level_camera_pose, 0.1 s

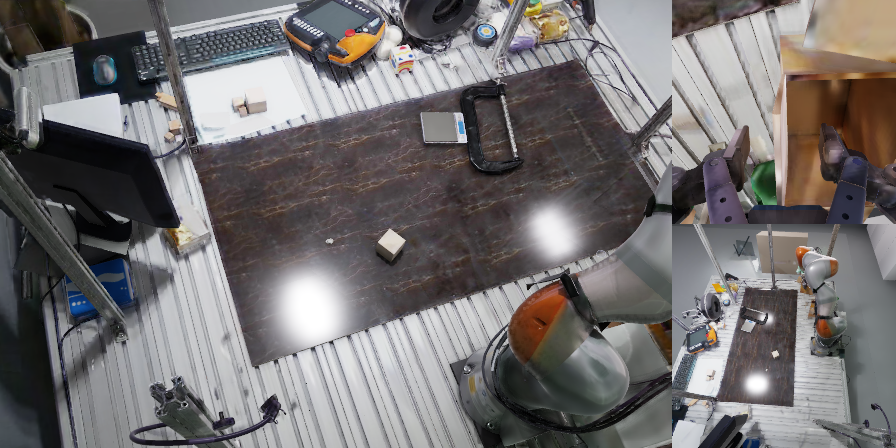R 1032 1243 612, 8 98 -17, 99 -7 8, 55. Camera 1349, 6 89 44, 100 -7 0
R758811403508598483599493508055

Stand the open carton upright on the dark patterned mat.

R758812403508598483599493508054
